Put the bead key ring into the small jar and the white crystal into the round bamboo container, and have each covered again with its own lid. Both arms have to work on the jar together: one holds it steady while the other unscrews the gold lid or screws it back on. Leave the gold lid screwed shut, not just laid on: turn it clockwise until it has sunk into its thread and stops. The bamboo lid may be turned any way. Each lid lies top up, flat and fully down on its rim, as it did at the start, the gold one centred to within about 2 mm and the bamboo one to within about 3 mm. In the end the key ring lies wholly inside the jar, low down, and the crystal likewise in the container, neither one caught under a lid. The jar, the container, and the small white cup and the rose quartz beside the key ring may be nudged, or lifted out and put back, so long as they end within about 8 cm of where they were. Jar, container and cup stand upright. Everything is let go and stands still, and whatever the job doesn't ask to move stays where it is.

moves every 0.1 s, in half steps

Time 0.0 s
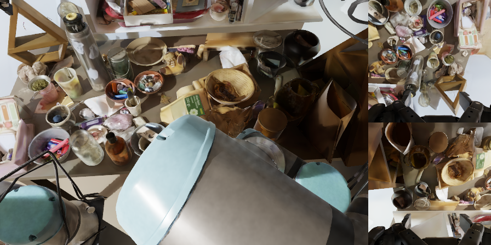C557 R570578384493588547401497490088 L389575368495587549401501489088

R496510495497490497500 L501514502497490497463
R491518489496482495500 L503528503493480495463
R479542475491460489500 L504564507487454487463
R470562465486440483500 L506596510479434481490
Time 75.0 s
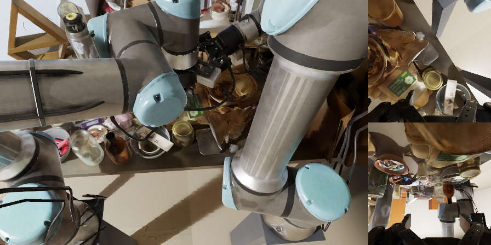C557 R494630383414535462541501409088 L491634347500600500451500413077

L500492500
hold
hold
hold
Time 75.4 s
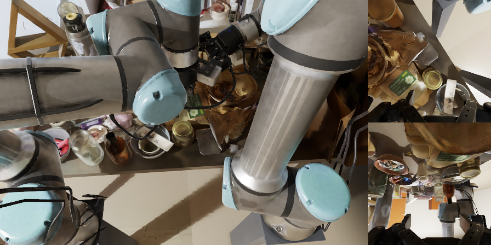C557 R494630383414535462541501409088 L491633347500600500451500413077

hold
hold
hold
hold
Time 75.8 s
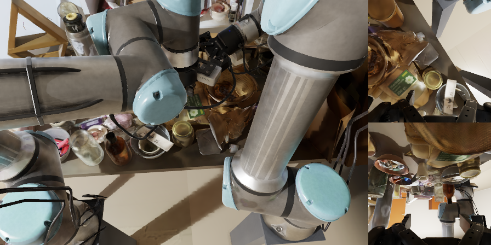C557 R494630383414535462541501409088 L491633347500600500451500413077

hold
hold
hold
hold
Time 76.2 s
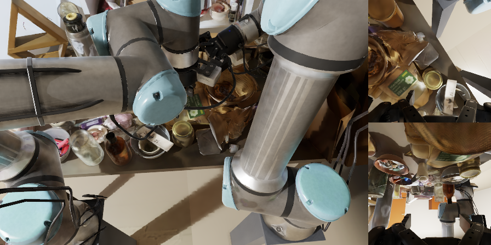C557 R494630383414535462541501409088 L491633347500600500451500413077

hold
hold
hold
hold
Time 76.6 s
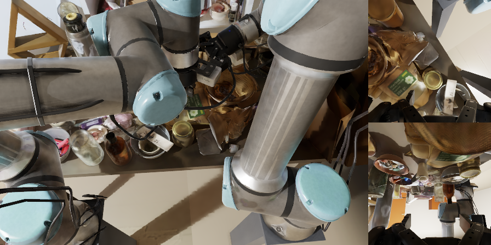C557 R494630383414535462541501409088 L491633347500600500451500413077

done
